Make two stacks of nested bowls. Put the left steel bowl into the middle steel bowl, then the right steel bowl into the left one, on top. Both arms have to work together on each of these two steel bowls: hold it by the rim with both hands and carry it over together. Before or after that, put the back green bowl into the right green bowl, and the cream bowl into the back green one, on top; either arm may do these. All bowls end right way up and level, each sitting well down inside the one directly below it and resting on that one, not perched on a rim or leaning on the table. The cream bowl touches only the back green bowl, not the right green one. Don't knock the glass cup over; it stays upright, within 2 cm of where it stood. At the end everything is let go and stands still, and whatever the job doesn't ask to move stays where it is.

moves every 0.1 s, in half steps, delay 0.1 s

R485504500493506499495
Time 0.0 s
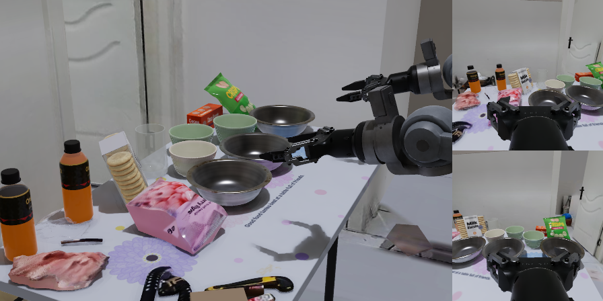C522 R569609603408526529530501595102e724585556 L522607505421528555557501582102e655581409

R470508501487512495495
R445508499478520495486
R428508502471526494489e403566494
R413508498466528494482e375570492
R409510498468528493487
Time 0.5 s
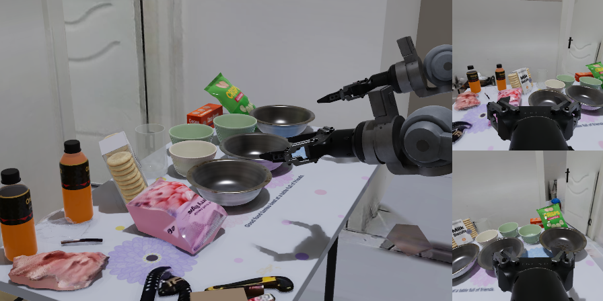C522 R559613604416539538547515587087e708595552 L522607505421528555557501582102e655581409

R405510495464530494480
R406514497464532493486e346538505
R405514500465532490481e356528564
R406512502469528490487
R404512502467528491481
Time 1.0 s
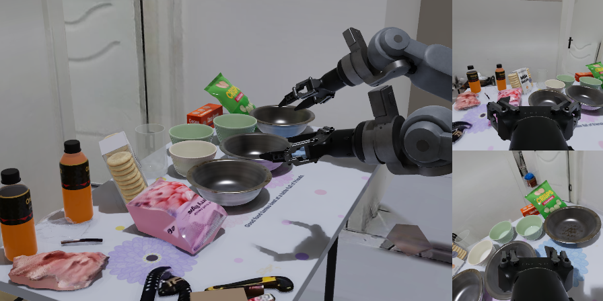C522 R537618604433560544571534561059e671605553 L522607505421528555557501582102e655581409

R406516502465530490487e357484581
R408514505469532490480e361468586
R411516508470532487486
R411520508468530488484
R410520506466530489490e378430570
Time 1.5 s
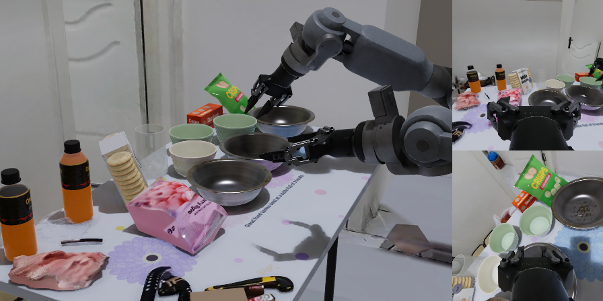C522 R515623604452579538588541525032e636599570 L522607505421528555557501582102e655581409

R421526510468530488494e391422568
R429524517472528487500
R445526514480520490500
R458522509486514493500e446444531
R480516505494508496500e475468522
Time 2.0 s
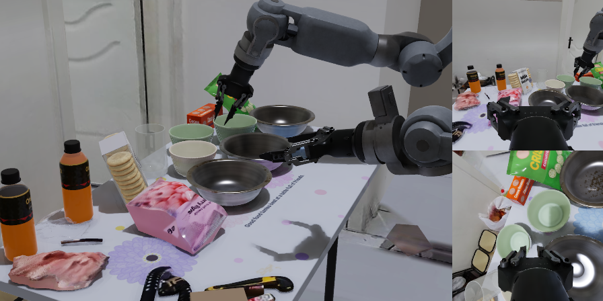C522 R497629604466591525593537494024e613583581 L522607505421528555557501582102e655581409

R495504513
hold
hold
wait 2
R495512503
R489528505
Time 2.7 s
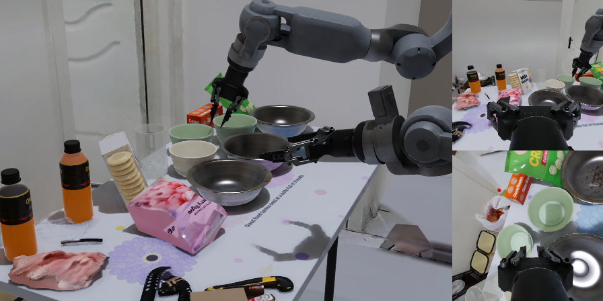C522 R495630606467591525593536491024e610579584 L522607505421528555557501582102e655581409

R488538503
R488540503e492482521
R492532502e494480529
R498522514
R498510505502500499476
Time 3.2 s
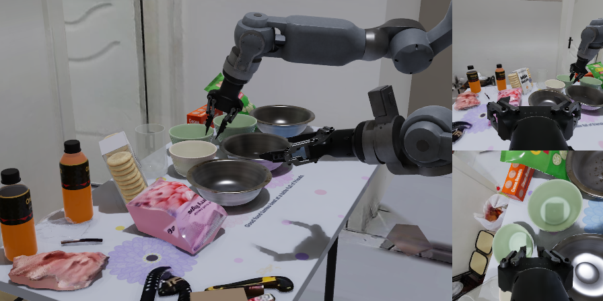C522 R492638607467591524593536491024e608576587 L522607505421528555557501582102e655581409

R497504499500500500476
R497500497500500500486
hold
hold
hold
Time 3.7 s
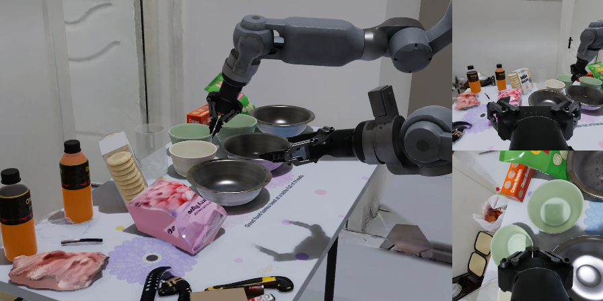C522 R492640607468591525593535491003e608575588 L522607505421528555557501582102e655581409

R504484500
R508468503
R511440510e512482550
R516420515e511472563
R514410526505498502498
R512420516
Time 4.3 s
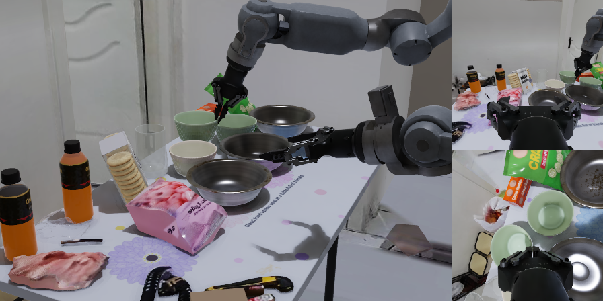C522 R496628609469592524593534490003e610573595 L522607505421528555557501582102e655581409

R505454506
R498480505e501488517
R499496503e501490513
R499494507
R496494502
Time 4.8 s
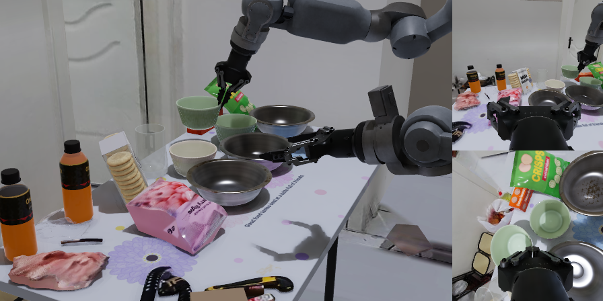C522 R497621610468592525593535491003e611571599 L522607505421528555557501582102e655581409

R498494501
R498496501
hold
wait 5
R517496512
R533494524
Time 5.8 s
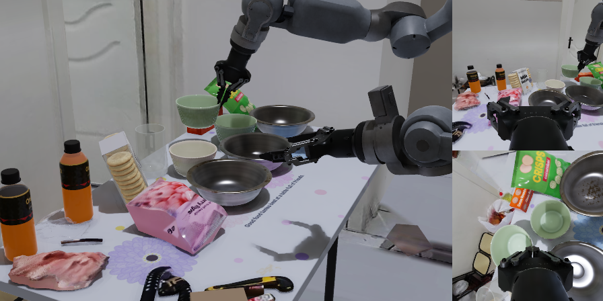C522 R497620611468591525593535491003e612570601 L522607505421528555557501582102e655581409

R560496545
R577498552498500496498e568496570
R583500561e575490576
R580500564
R561522542501498497498
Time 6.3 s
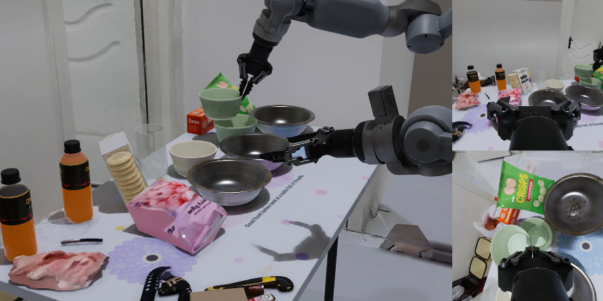C522 R513619623469592524593535490003e625571613 L522607505421528555557501582102e655581409

R544540524
R521548508e526496519
R512550503e516492517
R507544506
R504540500
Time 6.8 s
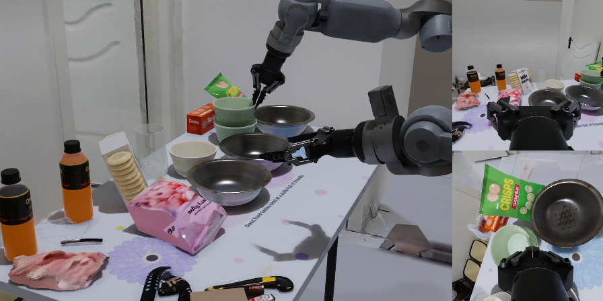C522 R520628628469592524594534491003e634571618 L522607505421528555557501582102e655581409

R505536497
R505532496e503494505
R504520498e500490509
R503508503
hold
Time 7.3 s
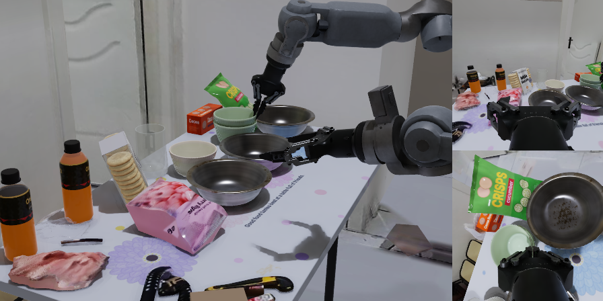C522 R521634628469592524594533491003e635571619 L522607505421528555557501582102e655581409

hold
hold
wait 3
R500500500500500500514
R500500500500500500512
R500500500500500500509
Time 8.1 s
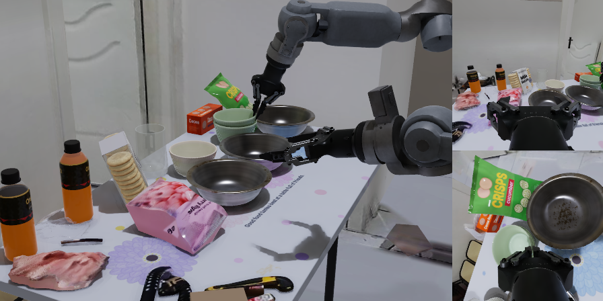C522 R520634628469592524594533491013e635571619 L522607505421528555557501582102e655581409

hold
hold
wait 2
R509480496
R515460495
R506446484503486503500
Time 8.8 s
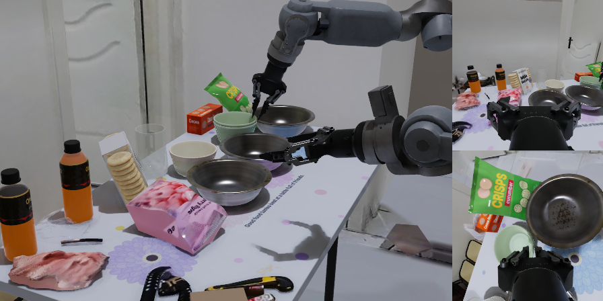C522 R522632627470592524594533491014e635570620 L522607505421528555557501582102e655581409

R494444477505472506500
R471470456507460506500e504472522
R451492446510454507500e488476512
R445504439510452507506
R445506442510452507506
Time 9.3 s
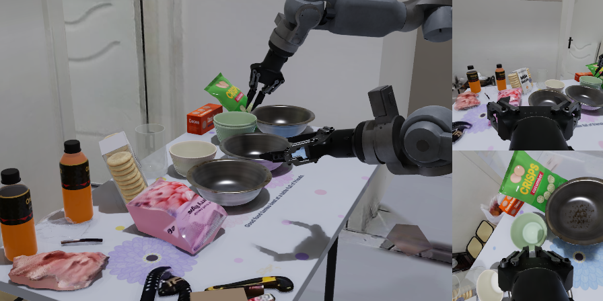C522 R515624617458589518590538522015e636566623 L522607505421528555557501582102e655581409

R445506442510452507507
R444506440510454507500
R445510442510454507500
R444512440508452507500
R448518449507456506500
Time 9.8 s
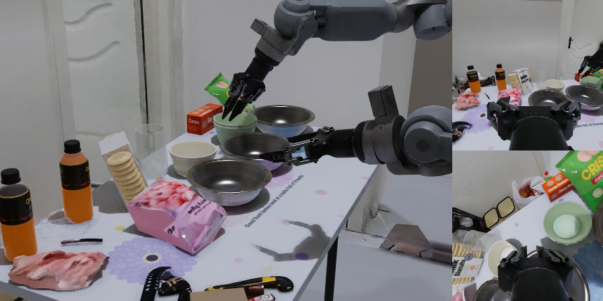C522 R500626601447585504568540561022e629564621 L522607505421528555557501582102e655581409

R452522454509460505500
R463524467508470503500
R473524475505480502500
R487514491503492501500
R497506497e493488503
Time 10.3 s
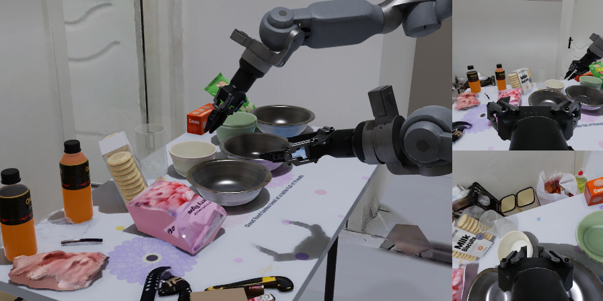C522 R490630591444582493547539579022e621562617 L522607505421528555557501582102e655581409

Re496488506
R500500504
R502502504
hold
hold
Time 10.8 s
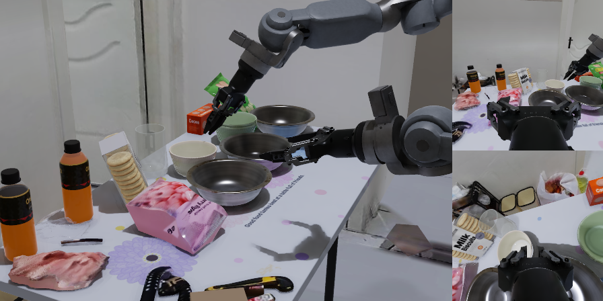C522 R490630591444583493547538580022e620561617 L522607505421528555557501582102e655581409

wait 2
R497514497
R490528493
R490540487
R489544485e478496486
R490536489e481490491
R492522497
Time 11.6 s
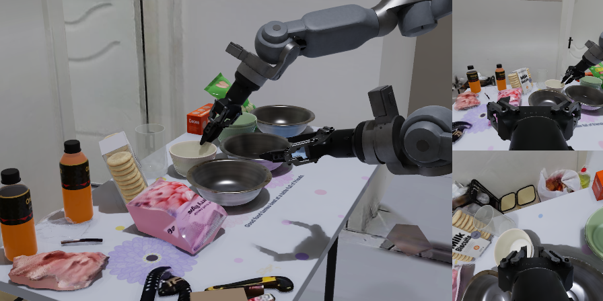C522 R488638589444582493547539579022e618561615 L522607505421528555557501582102e655581409

R495508498500500500478
R499502498500500500478
R499500498500500500487
hold
hold
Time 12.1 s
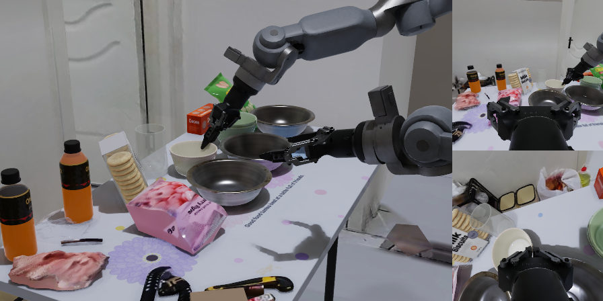C522 R487640588444583493547539579003e616560615 L522607505421528555557501582102e655581409

hold
R502482504
R503466507
R503430516
R503404521e511454539
R501400522e511450539
R503412521
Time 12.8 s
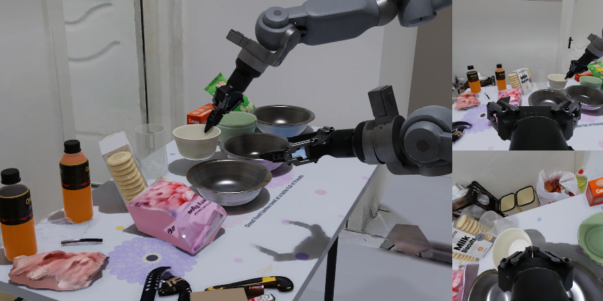C522 R489628592445583493548538579003e618556619 L522607505421528555557501582102e655581409

R503452507
R498476501
R498492496
R499494498
R499494498
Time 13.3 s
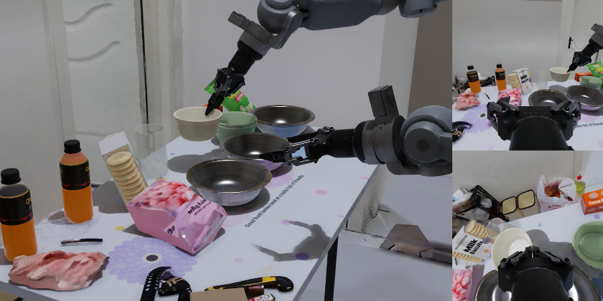C522 R490620594444583493547538580003e619551622 L522607505421528555557501582102e655581409

R499494498
R498494501
R498496501
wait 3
R509490520
R520480539
R535474576
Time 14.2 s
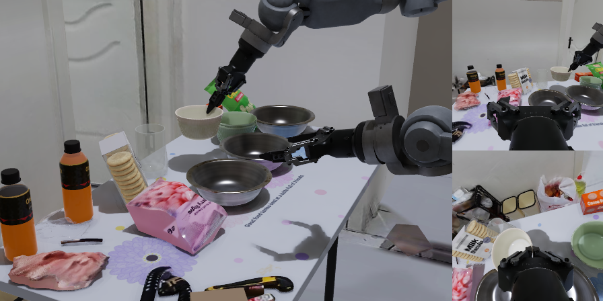C522 R491618596444583493547538580003e622550624 L522607505421528555557501582102e655581409

R546474595e552462546
R556484615e562460548
R561494622504500498497
R562508619
R559512618
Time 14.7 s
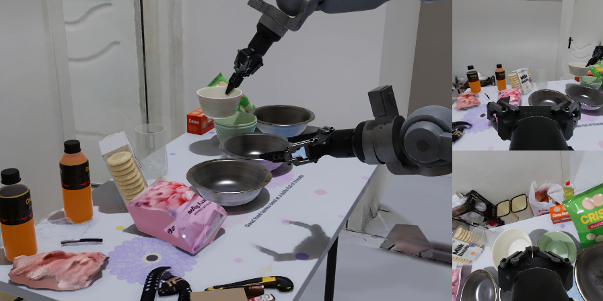C522 R503614621444583493546538580003e635543634 L522607505421528555557501582102e655581409

R545532594
R535550570e517480512
R522564529e500484504
R515562522
R505552506
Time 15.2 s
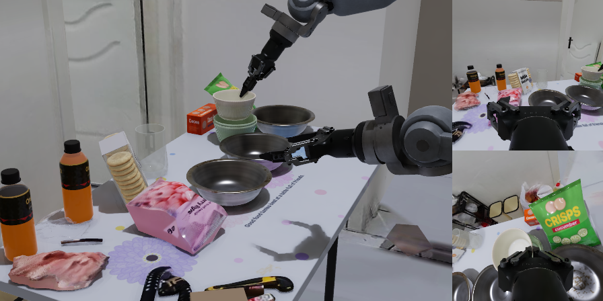C522 R512622639444583493547538580003e642540638 L522607505421528555557501582102e655581409

R504550498
R504542498e483494497
R504536500e484486499
R502520504
R501508502
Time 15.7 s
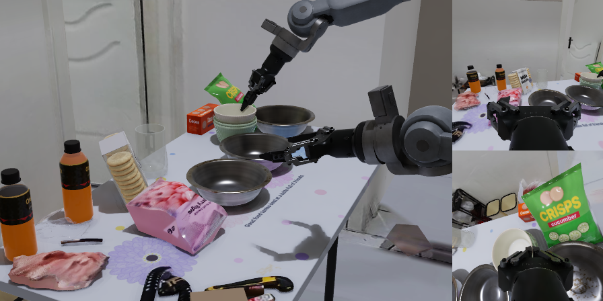C522 R512632639445583493547538580003e639540637 L522607505421528555557501582102e655581409

hold
hold
R500502500499500498514
R500502500499500498511
R500502500500500500509
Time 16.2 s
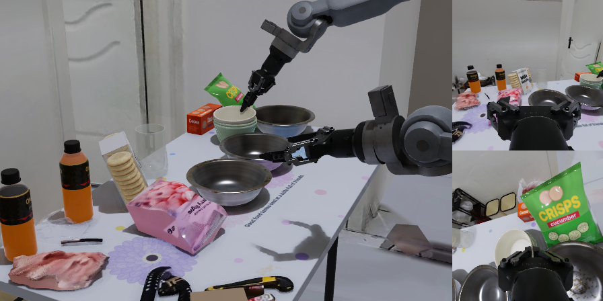C522 R512632639445583493547538580009e639540637 L522607505421528555557501582102e655581409

R502504499
R504504498
R504504498
R502504499
R509484505
R515464509
R518446496500504500500
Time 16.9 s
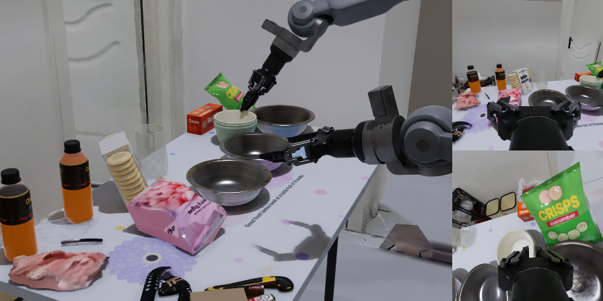C522 R514631639445583493547538580014e640539637 L522607505421528555557501582102e655581409

R519438474498506501500e534462517 Le485494483
R515464423495508504505e530476513 L493508503501498493491e474504488
R517492393497510503505 L486516509503498483491
R521512365494508501506 L473522513505496473476
R520510363494510501500 L462528513507492468481
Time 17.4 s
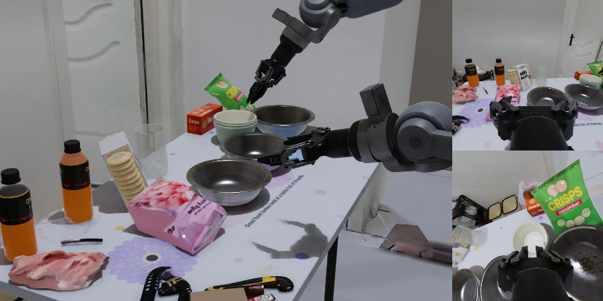C522 R518623625443582496554540574019e646535640 L520610506424535554556494583092e649584409

R518506366494512501506 L455530517507490464466
R516504363492510502500e490542487 L453536517507490457476e400546526
R517506364493510503506e483550482 L450534516508490459463e343506456
R516506367493510503500 L453540517506492460475
R516508363492510502506 L456550518504492456483
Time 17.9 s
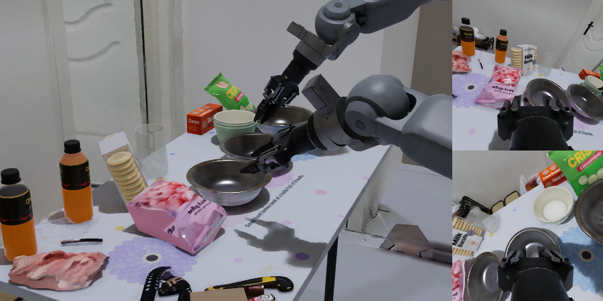C522 R522625594442581500562545565027e644544637 L511619511436556553542468585043e626593413

R513508366492510502500 L455548517504492456495e356476483
R511516376494510501500e457562458 L458546513503492459500e379476496
R507522387496510500500e456566452 L459544512503492463500
R501524411494506501500 L471538513503494472500
R495520436496504502500 L478534510501496482500e444482504
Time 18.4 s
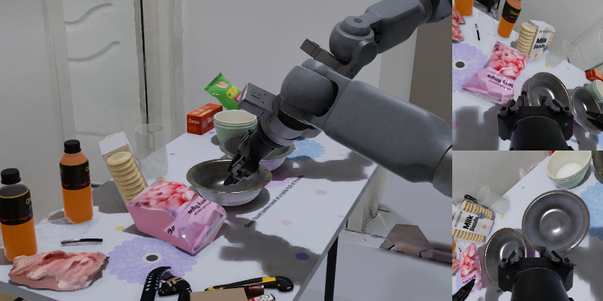C522 R524629564441581501567548556031e633556628 L502629517457573554522451584033e596589412

R495512476 L491524504498498490500e465480490
R500508491 L495512494
R500502504 L500504496
L499504494
L499504494
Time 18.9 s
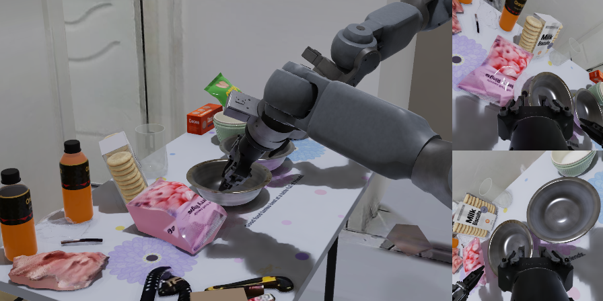C522 R524631558440580501568550554031e630559625 L500632519461575553517450585033e590587413

L501502497
hold
hold
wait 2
R492512497 L497512508
R486526493 L493524514
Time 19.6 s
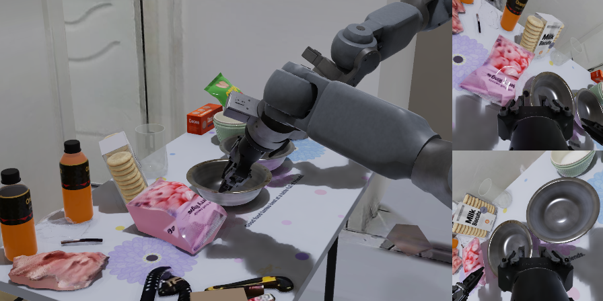C522 R523632558440580502568549554031e629560624 L500633519461576552517450585033e589586412

R482534491 L496536520e477484493
R482536491 L496538520e469476486
R486528493 L497530512
R489522496 L501524511
R494510496500498500469 L498510505500500500467e485486491
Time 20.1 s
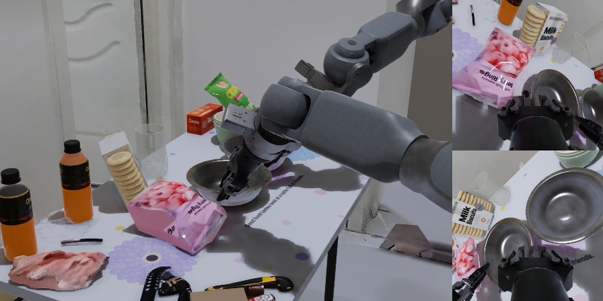C522 R520639557440580502568549554031e627563621 L499640523461576552517450585033e585585412

R498504496500498500469 L501504502502500499467e485484487
R499500498500500500480 L497500497501500502478
R500500500500500500493 L499502498500500500493
R500500500500500500493 L501502497500500500493
R500500500500500500493 L501502497498500501493
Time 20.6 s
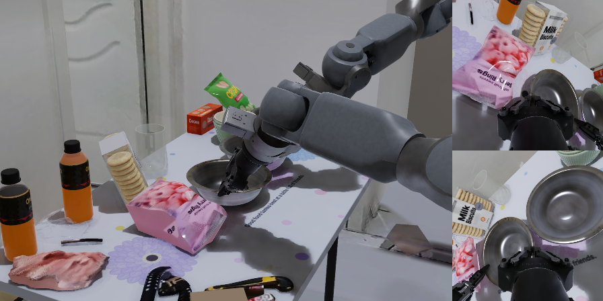C522 R519640556440580502568549554008e627563620 L499640524461575553517449584007e583583411

R503486505 L503488503
R504472509 L505476506
R505444520e517488518 L506446517e467474491
R503422525e522482523 L506426523e457466489
R503420525 L505422524
R505430524 L506432523
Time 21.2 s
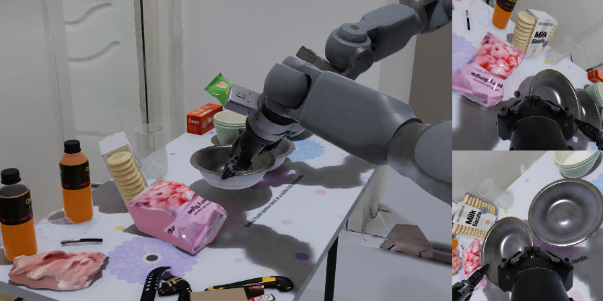C522 R521629559441581501568549555008e629561623 L501630527461576552517450585007e578579410

R500456515 L501460513e479484498
R495478509 L498482505e487486495
R499494503
R497496503
R497496503
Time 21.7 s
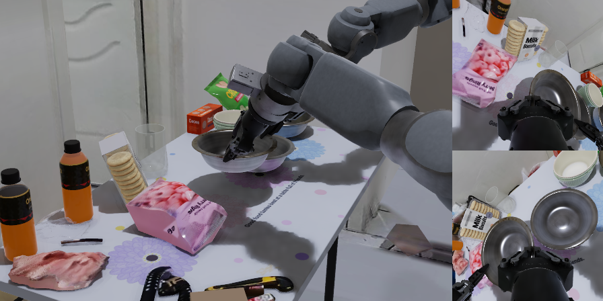C522 R522623561441581501568549555008e632557627 L501623529461575553517450585007e574577411

R497496503
R497496503
R498498501
R498498501
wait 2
R507496525 L508500523
R516494548 L517498545
R528494584 L529498581502500499493
R535496605 L536500602e478530576
R542500619503500501493e604484538 L543504617e479532589
R543502621e604486529 L544504619503502501493
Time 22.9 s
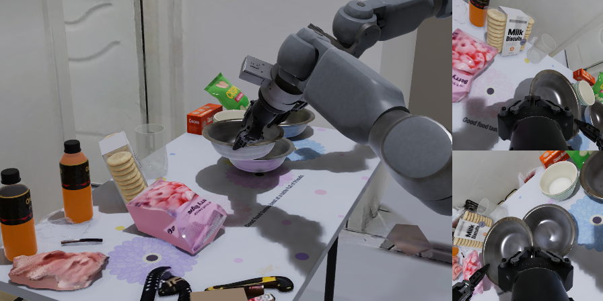C522 R528622579440580501567549555008e644553634 L507622547460575553517449584007e572583424

R540512605 L541512602
R533518586501502502493 L534520583
R521536554 L521538550
R512552530 L513552527
R507556510 L508556507
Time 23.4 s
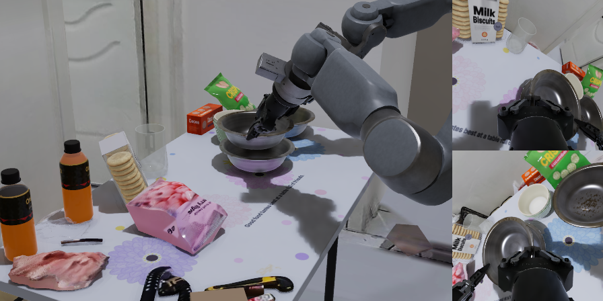C522 R535626600439579502567550556008e662550638 L514627567459573555518448583007e571589441

R506552504 L507550501e521514503
R503540501 L504540498e519512502
R503534501e500522491 L504534498
R501520502e501518493 L502518499
R503512503 L503510501
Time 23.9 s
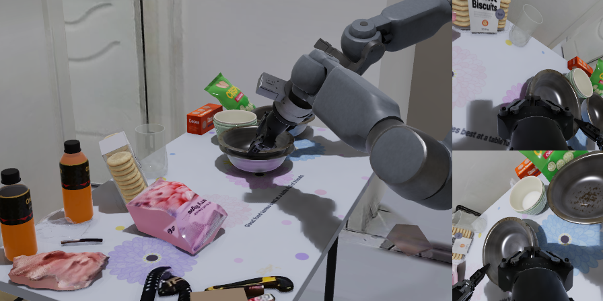C522 R536635600439579503567549556008e662553637 L515636568460574554518448584007e574592441

R500504504
R499504503
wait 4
R501502502501500497514 L502500499500500500514
R501502502501500497509 L502500499500500500509
R502500499500500500506 L502502499500500500507
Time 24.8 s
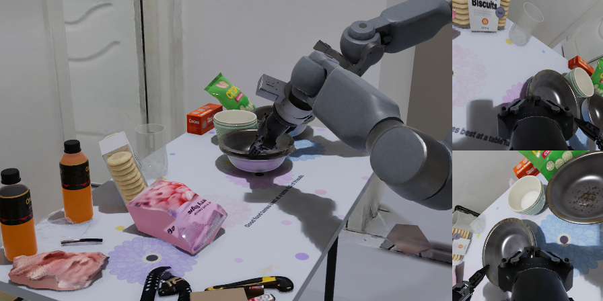C522 R535635602439580503567549555013e662554636 L515637568460574555518448583011e575592442

R507504490 L498506496
R506506489 L498506496
R506506489 L498504496
R508502494499498498516 L498502490499498498517
R513496500499500498516 L497498484499498498517
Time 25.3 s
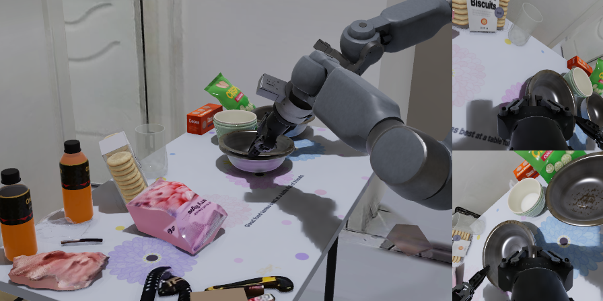C522 R535635602439579504567549555018e662554636 L515636569460573555518448583016e574592441

R516476506499500498511 L495480480498500501513
R509452509 L497456488
R510438537 L507434519507500497500
R519438560 L516428543511500490500
R533464599 L536452583513502485500
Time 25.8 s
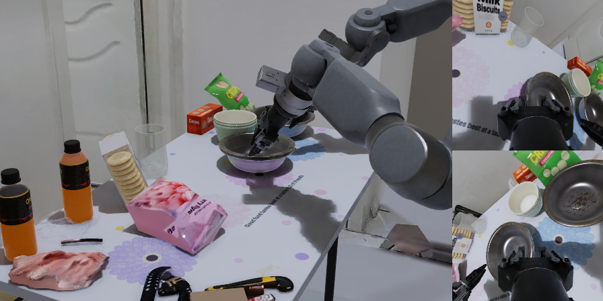C522 R541628605441581502568548555031e668549638 L517631567463576554516448584031e574591442

R539482618 L547476606512504483500
R548498637500504500500e572470500 L557494615511504482500
R548500637e565476497 L556496611511502482500
R547500635 L554496612512502479500
R550500636 L553498614512502479500
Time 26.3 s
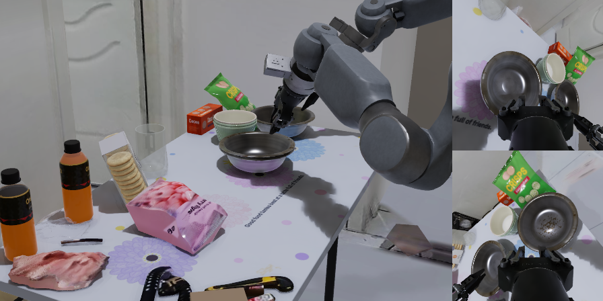C522 R552626633440580501567549555031e683541640 L532627593478575562508438578031e574593462

R546506633500502500500 L543506608511502482500
R541512627 L540514601510502484500e484478560
R524518599 L523518573508500488500e472474539
R512522574 L509516553504500494500
R503514534 L501506530
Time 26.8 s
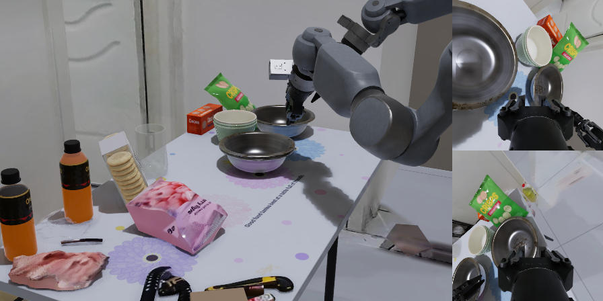C522 R561630660441580501568549555031e688537639 L542631616490572568500431573031e573590477

R502504514 L500494513e489492505
R496496502 L494488505e488494497
R496496502 L494488505
R496496502 L497486508
R496496502 L496488506
